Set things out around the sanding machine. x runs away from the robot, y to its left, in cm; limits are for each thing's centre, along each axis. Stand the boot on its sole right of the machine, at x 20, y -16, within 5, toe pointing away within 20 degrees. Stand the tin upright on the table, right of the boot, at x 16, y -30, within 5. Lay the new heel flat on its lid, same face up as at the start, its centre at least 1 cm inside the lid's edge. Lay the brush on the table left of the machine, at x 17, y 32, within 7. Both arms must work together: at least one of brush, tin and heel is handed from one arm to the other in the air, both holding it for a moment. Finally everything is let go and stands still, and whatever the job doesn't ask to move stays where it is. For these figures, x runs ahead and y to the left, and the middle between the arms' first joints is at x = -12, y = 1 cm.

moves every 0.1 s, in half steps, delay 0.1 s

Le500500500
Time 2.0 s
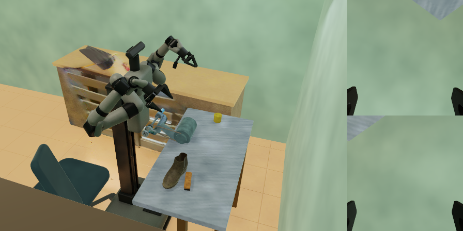C534 R493704574575561475558458569089e397736571 L537707692571565471498543590089e464735758

L504504500498502502500e504500500
L508502501496502504500e506500499
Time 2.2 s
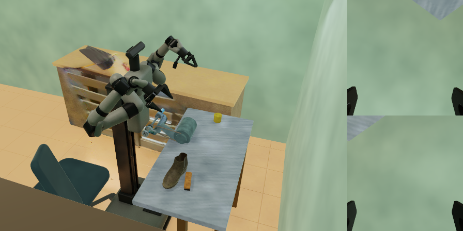C534 R493704574575561475558458569089e397736571 L537707692571565471498543590090e464735758

L513498505492502505500e510500501
L517496508492502505500e514502500
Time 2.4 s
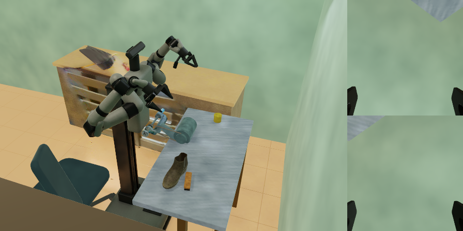C534 R493704574575561475558458569089e397736571 L538707692569565470497544590090e465735758

L521498508491502507500e518502500
L523494510489502507500e520502500
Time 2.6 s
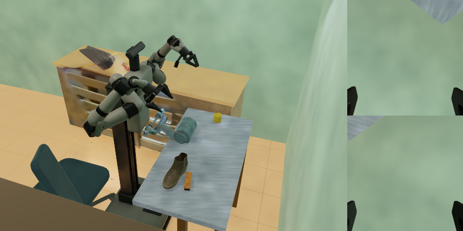C534 R493704574575561475558458569089e397736571 L540707692568566467497547588090e466735758

L527494511487502509500e522502500
L532496513487502511500e524502497
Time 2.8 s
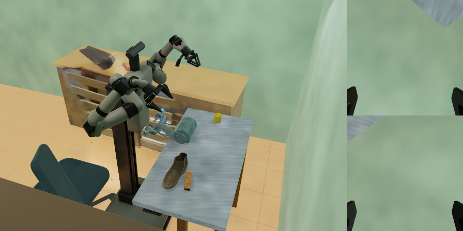C534 R493704574575561475558458569089e397736571 L542707693565566463496551586090e468735758

L534500512487502511500e526502497
L536500512487502511500e528502497
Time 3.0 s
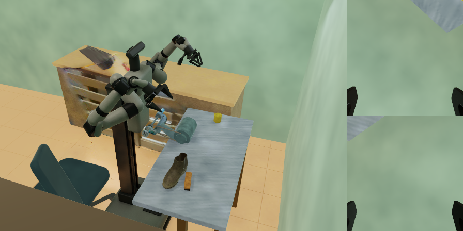C534 R493704574575561475558458569089e397736571 L545706694562567459495555583090e471735758

L537502510485504514500e530502497
L541504510486504516500e534500496
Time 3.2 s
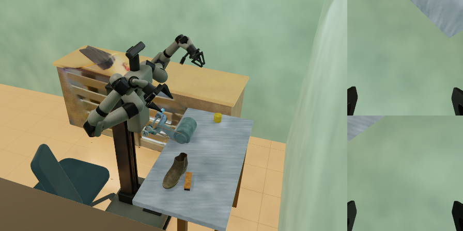C534 R493704574575561475558458569089e397736571 L549707695558568455493559580090e474735758

L541508508486504516500e534500494
L543512505486506518500e536500494
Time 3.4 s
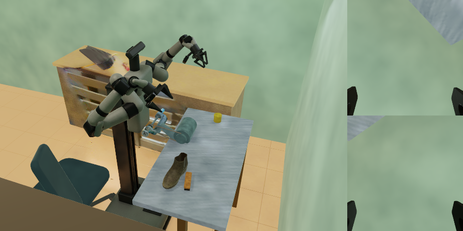C534 R493704574575561475558458569089e397736571 L553708695553569450491563577090e477735757

L542514501486506518500e537498492
L544518497488506519500e537496492
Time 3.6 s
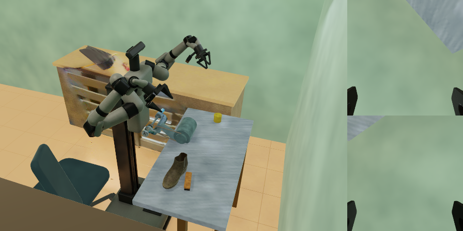C534 R493704574575561475558458569089e397736571 L557709695547569445488567574090e481735757

L541520492488508519500e539494492
L541526490488508521500e539492490
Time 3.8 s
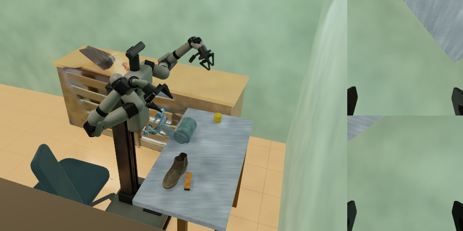C534 R493704574575561475558458569089e397736571 L562712694540570441485569571090e485734756

L538528484490508521500e539492488
L536534480492510523500e539488488
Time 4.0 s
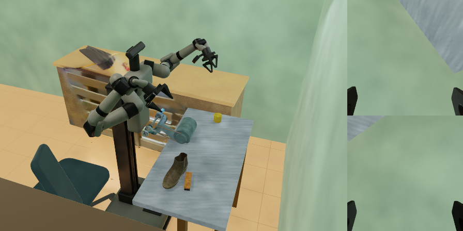C534 R493704574575561475558458569089e397736571 L566715693532570436481571568090e489734755

L531536474494512523500e539486486
L527540471494510523500e537486486
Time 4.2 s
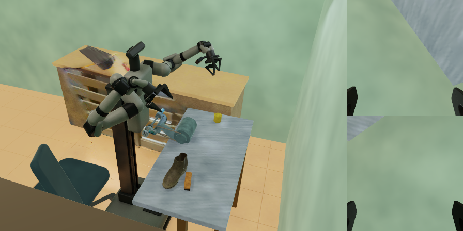C534 R493704574575561475558458569089e397736571 L570719690523571433477571567090e493732754

L520542466496512523500e535484484
L514546464499512524500e535482484
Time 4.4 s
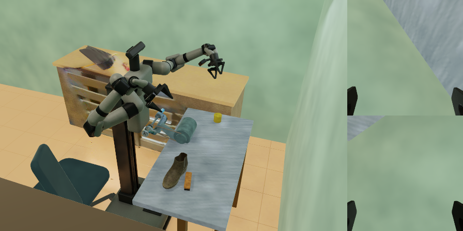C534 R493704574575561475558458569089e397736571 L572724687514571431473570567090e496731752

L510548463503512524500e534480482
L502550464505514524500e532478482
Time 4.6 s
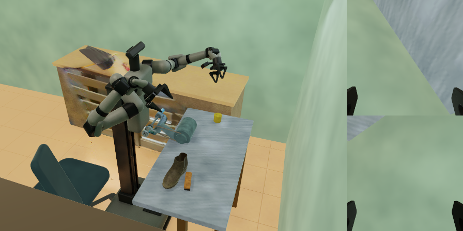C534 R493704574575561475558458569089e397736571 L573729683505572431469567567090e500729751

L496552464507514523500e530476483
L490554467508514521500e526476483
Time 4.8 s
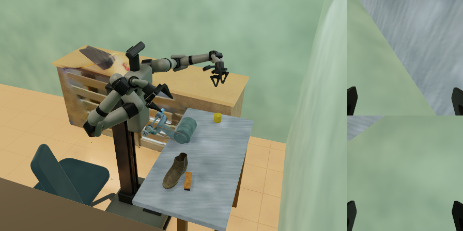C534 R493704574575561475558458569089e397736571 L573735679494573432466563570090e503727749

L482554468510514521500e524476483
L477556472510514521500e522474484
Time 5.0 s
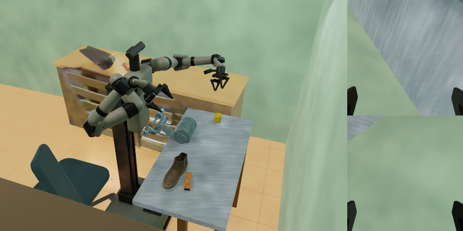C534 R493704574575561475558458569089e397736571 L572741676485574434465558573090e505725747

L473558477512512521500e520474484
L470556483516512518500e518474484
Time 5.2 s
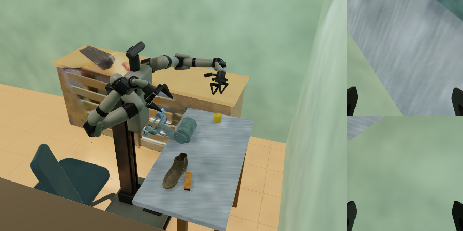C534 R493704574575561475558458569089e397736571 L569748673476575438463552577090e507722746

L466554486516512518500e516474484
L463552494518514518500e514474484
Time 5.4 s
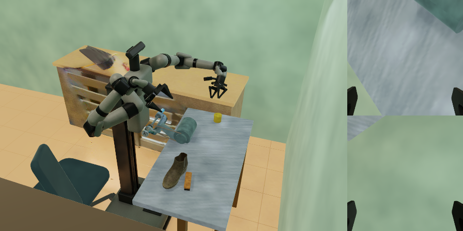C534 R493704574575561475558458569089e397736571 L566754671468576443463545581090e509720744

L462552502518512516500e512474485
L460548506518512514500e509474487
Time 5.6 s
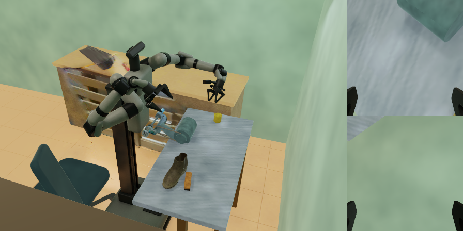C534 R493704574575561475558458569089e397736571 L562760670460577450464537585090e510717743

L461546510518510514500e509474487
L463544516519510512500e507476487
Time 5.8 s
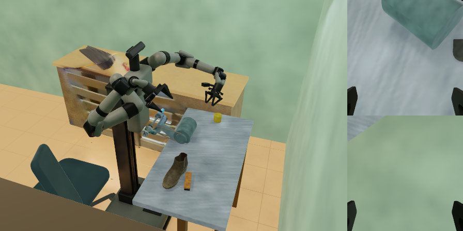C534 R493704574575561475558458569089e397736571 L557765671454577456465529589090e511715741

L464538520519510510500e505478489
L464534524517510510500e503478492
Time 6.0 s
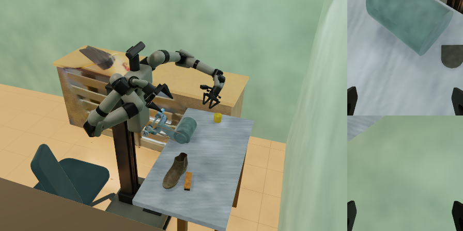C534 R493704574575561475558458569089e397736571 L553770673449577463466522591090e512712740

L467532526517508510500e503480492
L469530527515508508500e501482492
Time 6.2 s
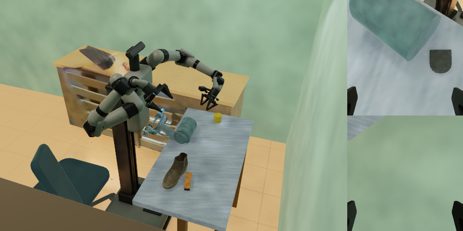C534 R493704574575561475558458569089e397736571 L550774675445577469468515593090e512710740

L473524525515508506500e501484494
L476520525513506505500e501486494
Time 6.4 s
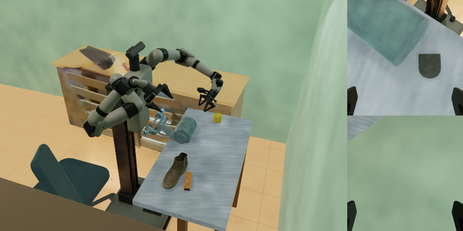C534 R493704574575561475558458569089e397736571 L547777678442577474470509595090e512709739

L480516522511506505500e500488496
L486514520508504503500e500492496
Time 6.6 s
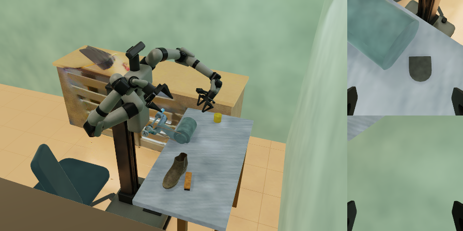C534 R493704574575561475558458569089e397736571 L544778680440577478471505596090e512707738

L489510513506504503500e500494498
L491506509e500496498
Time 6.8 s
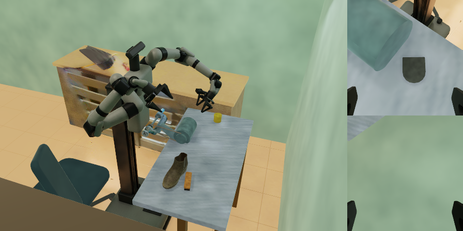C534 R493704574575561475558458569089e397736571 L543780682439577480472502596090e512707738

L494504505e500498500
L496502502
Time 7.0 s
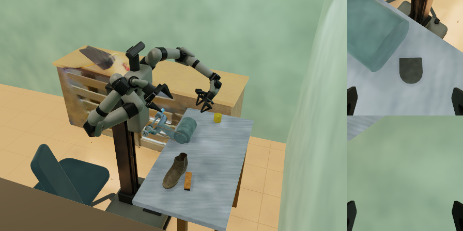C534 R493704574575561475558458569089e397736571 L543780682439577482472501596090e512706738

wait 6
R502500500e500500500
R506500497504500500500e504500498
R509500493506502499500e507498493
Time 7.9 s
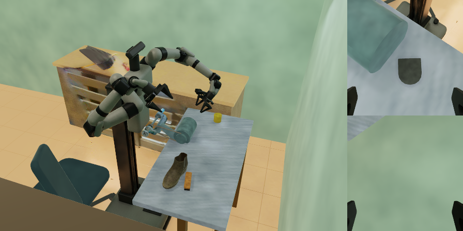C534 R493704574575561475558458569089e397736571 L542780683438577482473501596090e512706738

R517500490510502499500e513498489
R523498486512504501500e516496484
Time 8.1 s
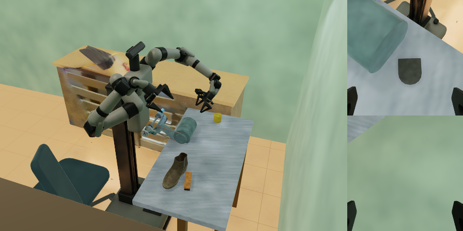C534 R494704573575562476558456568089e398736570 L542780683438577482473501596090e512706738

R527498485516504500500e520494482
R531498485516504500500e524492479
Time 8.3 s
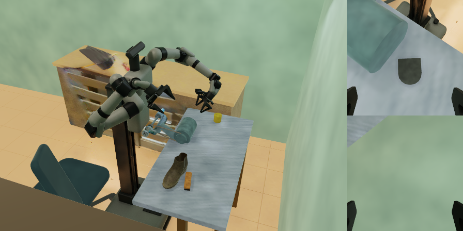C534 R496705572575563479559452565089e399736569 L542780683438577482473501596090e512706738

R537500484518504502500e528490477
R540498484520504502500e531486474
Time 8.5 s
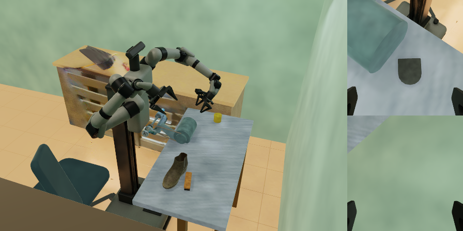C534 R499705570574565482560448561089e402735567 L542780683438577482473501596090e512706738

R544500483521506504500e533484472
R546500483521506506500e535480472
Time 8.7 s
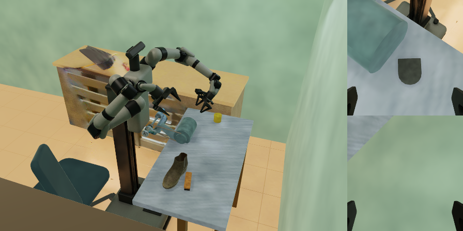C534 R504706569573567487562444555089e405734564 L542780683438577482473501596090e512706738

R549502487521508508500e537476472
R551504486521508508500e537476474
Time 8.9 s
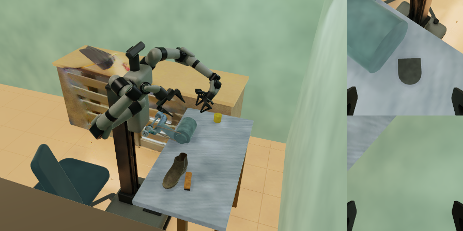C534 R508707567571570491564441549089e408733562 L542780683438577482473501596090e512706738

R551508490521508510500e537474474
R551510492521510512500e538470476
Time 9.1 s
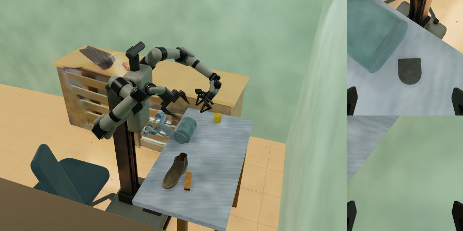C534 R514708566568573496568439542089e412731559 L542780683438577482473501596090e512706738

R550510495520510514500e538466476
R548514497520512516500e536462478
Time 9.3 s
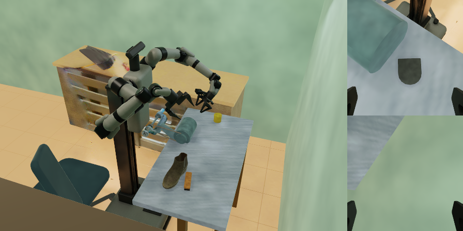C534 R519710566565576500572439535089e415728557 L542780683438577482473501596090e512706738

R544518497518514516500e534460480
R540520500516514518500e532460482
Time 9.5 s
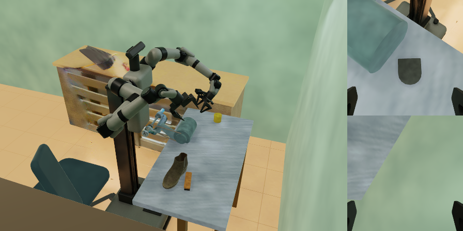C534 R524713566560580504577442527089e419725555 L542780683438577482473501596090e512706738

R536524502514514521500e533458484
R530524503512516521500e529456487
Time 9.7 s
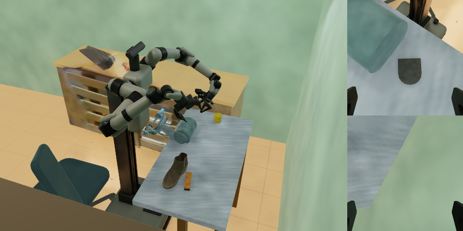C534 R528716566554584507582446519089e422721553 L542780683438577482473501596090e512706738

R524524501508516521500e525454489
R518530502506518521500e523454491
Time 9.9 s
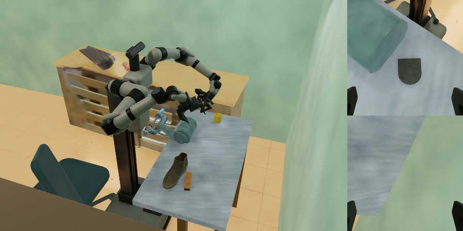C534 R531720567548587509587452512089e425718552 L542780683438577482473501596090e512706738

R510530501506518521500e519454494
R504530502504518522500e516454496
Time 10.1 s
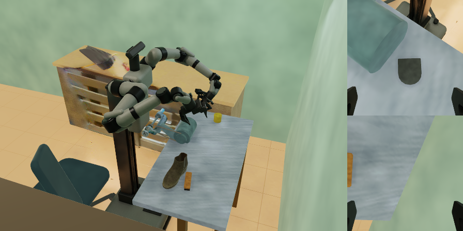C534 R532724568541591510591459505089e428714551 L542780683438577482473501596090e512706738

R498532500502520522500e514452499
R493532495500522522500e510454501
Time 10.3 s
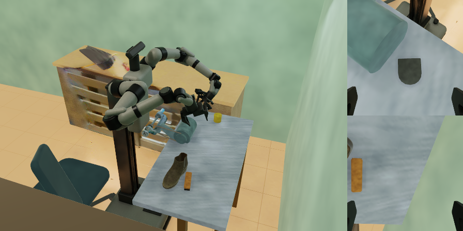C534 R532728569534594510594466499089e429710551 L542780683438577482473501596090e512706738

R487530493498520520500e508456503
R481528494498520520500e504458504
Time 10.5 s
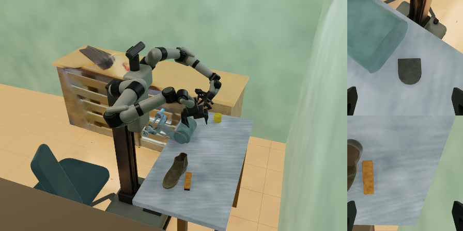C534 R531732569527596509596474492089e430706551 L542780683438577482473501596090e512706738

R477526490496520519500e503460506
R475526489496520519500e499464506
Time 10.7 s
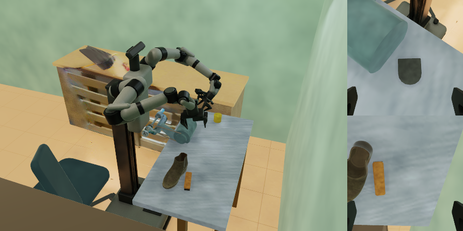C534 R529736569520598507597481486089e431702552 L542780683438577482473501596090e512706738

R472524487496520517500e499466506
R470522487496518515500e497468506
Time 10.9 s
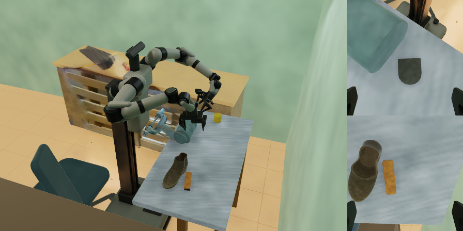C534 R527740569514599506597488480089e431699552 L542780683438577482473501596090e512706738

R472516487493516513500e495472507
R472516487493516513500e495474507
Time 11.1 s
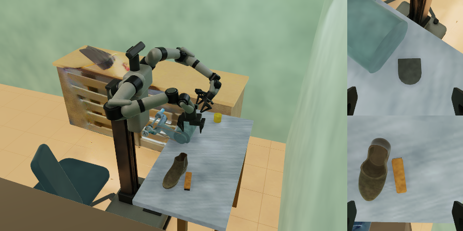C534 R524742568509600504596493474089e431696553 L542780683438577482473501596090e512706738

R473514489495514511500e495478507
R477508488495512509500e493482507
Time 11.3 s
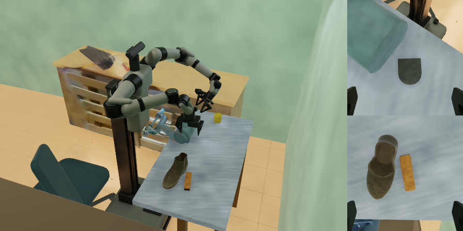C534 R521745568504600503595497470089e430694553 L542780683438577482473501596090e512706738

R481508488495510507500e494484505
R485506492496508504500e494488505
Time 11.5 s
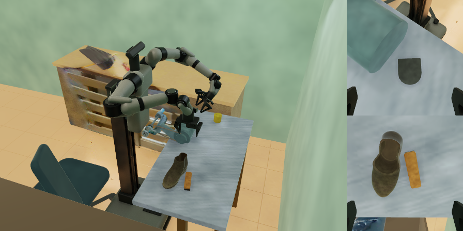C534 R519746567502600501594499467089e430693554 L542780683438577482473501596090e512706738

R491502491498506502500e496492502
R493500491e496496502
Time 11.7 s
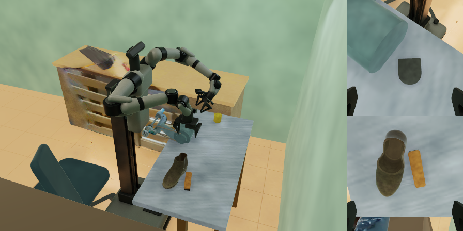C534 R518746567500600501594500465089e430692554 L542780683438577482473501596090e512706738

R495500492
R497500494
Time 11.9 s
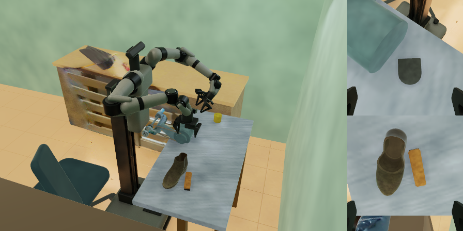C534 R518746567500600501594500465089e430692554 L542780683438577482473501596090e512706738

R498502496
R498502496
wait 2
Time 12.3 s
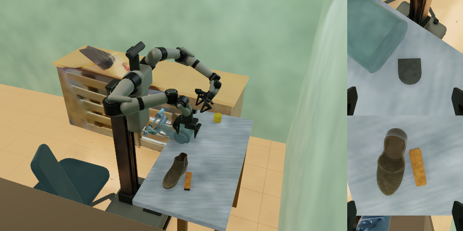C534 R518746566500600501594500465089e429692554 L542780683438577482473501596090e512706738

hold
hold
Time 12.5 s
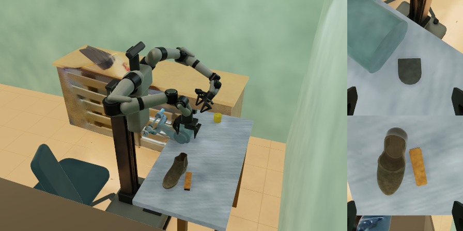C534 R517747566500600501593501464089e429692554 L542780683438577482473501596090e512706738

hold
R496518502498504500481 L496512500502498500475
R495536507498508500481 L492524501502498500475
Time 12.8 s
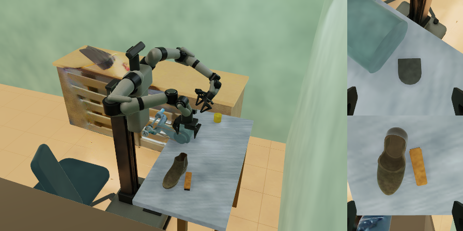C534 R517747566500600500593500463085e429692554 L542780683438577482473501596084e512706738

R488582517500514500490 L478558502500496500487
R482620524502520500500e514532499 L466584504
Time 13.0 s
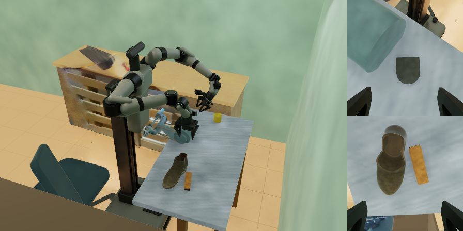C534 R517751565500600499591499459069e429693554 L542783683440578483473500596063e512707738

R479640526504520502500e518544498 L454602501498496504500e505534489
R489628527502518500500 L457600495e508538483
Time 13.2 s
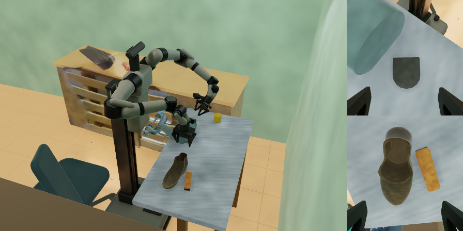C534 R513765567498600499587501451069e430697554 L539792684439577482471500596064e512710738

R508584515500510496500 L477568492
R500568518 L489538487
